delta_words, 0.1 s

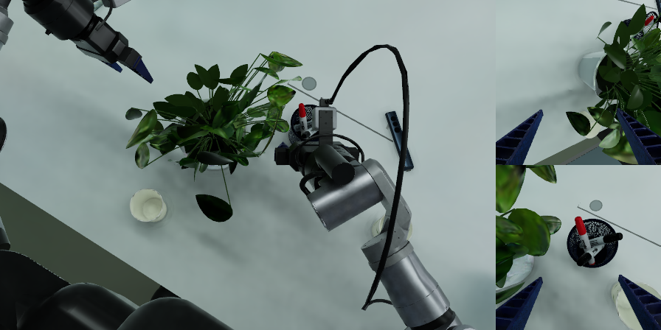R 129 889 257, -12 81 58, 99 12 4, 103. L -232 801 382, 46 87 -17, 75 -48 -45, 103. Camera 1032, 0 97 23, 100 0 0

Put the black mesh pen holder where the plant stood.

R right 8 away 2 tipaway 1 ccw 1 tipright 3 open 1 L left 7 up 3 away 4 tipaway 0 open 1
